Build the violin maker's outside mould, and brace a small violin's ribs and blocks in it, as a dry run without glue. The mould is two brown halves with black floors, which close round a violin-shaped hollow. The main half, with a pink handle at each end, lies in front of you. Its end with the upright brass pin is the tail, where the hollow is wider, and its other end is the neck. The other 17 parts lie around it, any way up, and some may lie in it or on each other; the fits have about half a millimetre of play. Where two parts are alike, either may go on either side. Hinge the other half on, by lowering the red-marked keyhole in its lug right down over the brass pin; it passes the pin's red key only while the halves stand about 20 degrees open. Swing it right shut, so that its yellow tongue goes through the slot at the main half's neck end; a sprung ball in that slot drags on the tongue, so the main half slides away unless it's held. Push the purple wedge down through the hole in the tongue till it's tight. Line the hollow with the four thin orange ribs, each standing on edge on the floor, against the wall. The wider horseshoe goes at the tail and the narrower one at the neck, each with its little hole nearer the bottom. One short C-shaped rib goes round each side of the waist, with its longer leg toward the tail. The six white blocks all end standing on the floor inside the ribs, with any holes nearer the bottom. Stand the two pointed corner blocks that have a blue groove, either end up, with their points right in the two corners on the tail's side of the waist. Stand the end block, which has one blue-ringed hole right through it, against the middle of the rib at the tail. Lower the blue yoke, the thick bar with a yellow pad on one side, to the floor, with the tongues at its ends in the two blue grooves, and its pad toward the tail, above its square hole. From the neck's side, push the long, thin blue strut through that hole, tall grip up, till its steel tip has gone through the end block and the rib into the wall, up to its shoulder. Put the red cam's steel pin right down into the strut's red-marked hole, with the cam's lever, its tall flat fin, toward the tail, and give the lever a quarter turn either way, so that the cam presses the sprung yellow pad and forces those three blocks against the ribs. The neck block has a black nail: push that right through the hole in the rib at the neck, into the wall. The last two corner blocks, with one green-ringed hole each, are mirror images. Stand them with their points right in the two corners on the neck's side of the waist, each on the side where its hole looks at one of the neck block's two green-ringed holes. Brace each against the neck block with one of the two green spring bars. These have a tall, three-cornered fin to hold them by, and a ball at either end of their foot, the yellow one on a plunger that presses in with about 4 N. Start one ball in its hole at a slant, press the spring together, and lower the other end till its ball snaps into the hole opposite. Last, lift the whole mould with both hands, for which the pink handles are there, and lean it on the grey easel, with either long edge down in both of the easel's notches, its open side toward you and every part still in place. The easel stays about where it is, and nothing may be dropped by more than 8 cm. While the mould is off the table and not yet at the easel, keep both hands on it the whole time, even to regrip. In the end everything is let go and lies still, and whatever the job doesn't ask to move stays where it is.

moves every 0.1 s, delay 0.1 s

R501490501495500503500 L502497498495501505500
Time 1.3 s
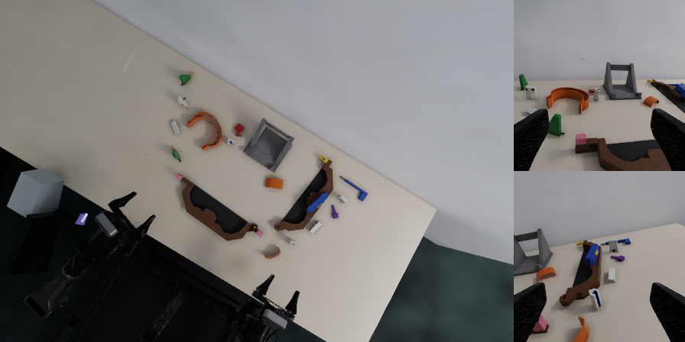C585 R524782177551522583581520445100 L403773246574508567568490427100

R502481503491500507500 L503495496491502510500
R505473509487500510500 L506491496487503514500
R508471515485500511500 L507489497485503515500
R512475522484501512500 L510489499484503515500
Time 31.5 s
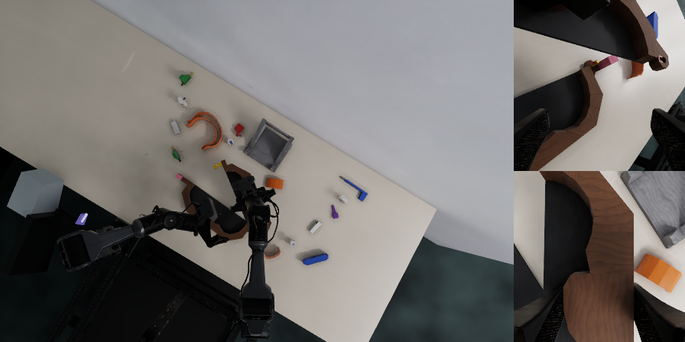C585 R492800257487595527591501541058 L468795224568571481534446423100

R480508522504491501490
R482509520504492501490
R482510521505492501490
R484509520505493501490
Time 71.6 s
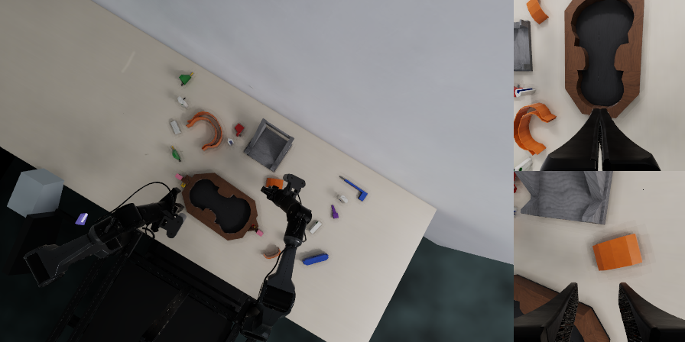C585 R516807258469589535580544459039 L434774243539591510450530419000

R522507495495523511500 L492486504489478491500
R523507495495524511500 L493487504489478491500
R523507495495524511500 L492489503488478492500
R523507495495524511500 L492491503488478492500
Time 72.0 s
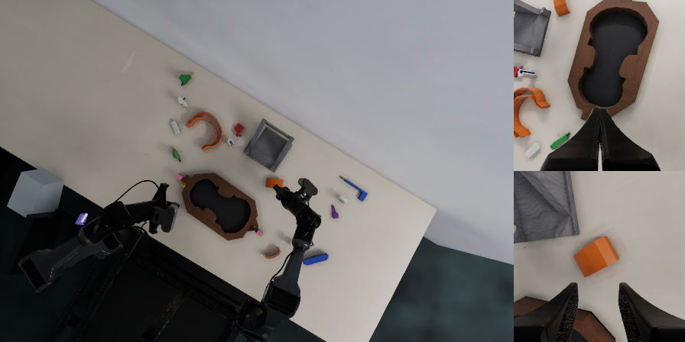C585 R524808255469587537562548438038 L432769245546588510473525407000

R522508495496523511500 L492492502488478492500
R522508494496523511500 L492493502487478492500
R522509494496523511500 L492493502487478491500
R523509493495524511500 L492494502487479491500
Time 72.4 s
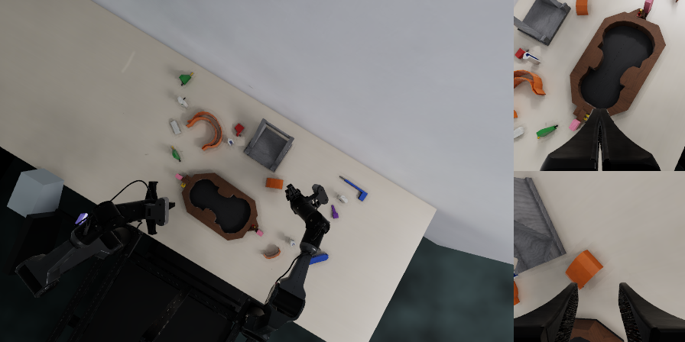C585 R532809253470586541539550423038 L430765246552585512497515401000

R523509493495524511500 L492494502487479491500
R522509493496523512500 L492495503487479491500
R522510492496523512500 L492496503487479491500
R522511492496523512500 L493498503487479490500
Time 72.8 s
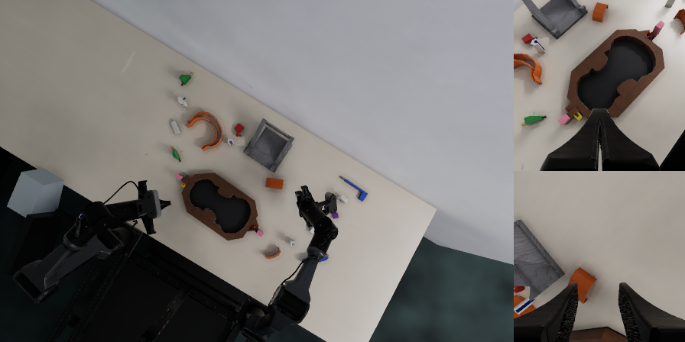C585 R539809251472585544513549414038 L427762247557581514520502402000

R522512491496523512500 L493499503487479490500
R521512490496523512500 L494501503487479490500
R521512490496523513500 L494502505488479489500
R521512490496524513500 L495510506490481490500
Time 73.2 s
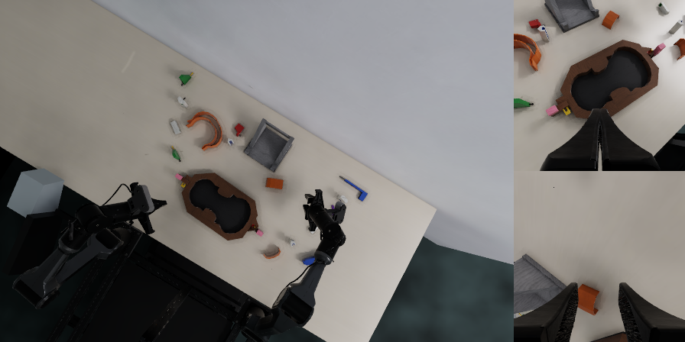C585 R547810247474584548486546412038 L424761247562577515539487409000

R521512490496524513500 L495517507492483491500
R521513489496523513500 L498514506495488494500
R521513488497523513500 L499507506497492496500
R521513488497523513500 L501501505499495497500
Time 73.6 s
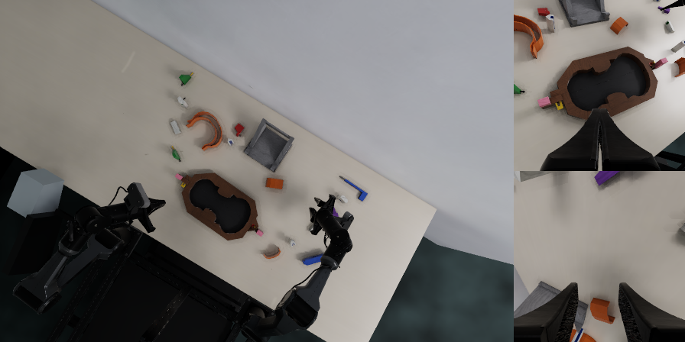C585 R554811244477583551459539418038 L422766247564574518551476417000

R520513488497523513500 L501500505500497498500
R520513488497523513500 L501501505500497499500
R520513487497523514500 L501501505500497499500
R520513486497523514500 L501501505500497499500
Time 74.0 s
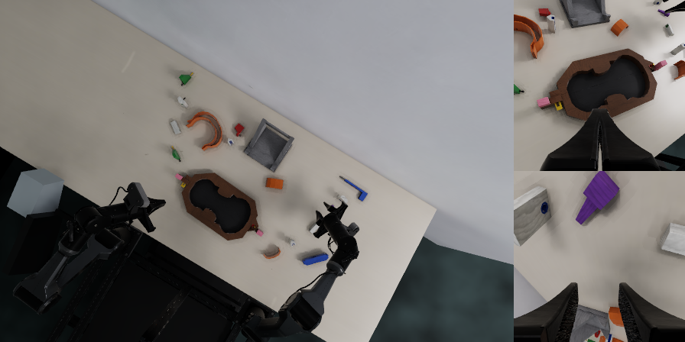C585 R561812240480582554436531430038 L422765247565574518552475418000

R519514486498524514500 L500501505500497499500
R519514486498523514500 L500501505501497499500
R519514486498523514500 L500501505
R512511490499516510500 L500501505
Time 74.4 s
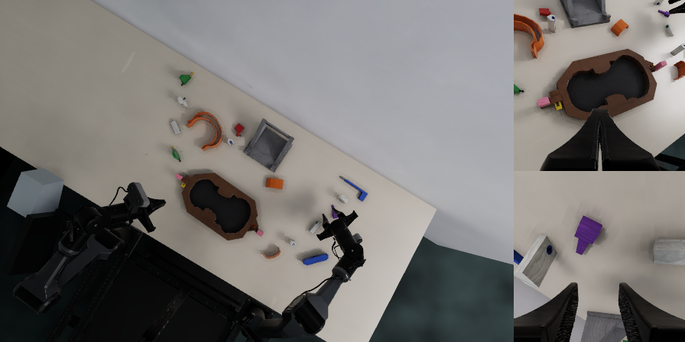C585 R568813236483580557417520447038 L422765247565574518552475418000

R510512491499515509500 L500502505
R509512492499514509500 L500502505
R509511492499514509500 L500502505
R507511493499511508500 L500502505
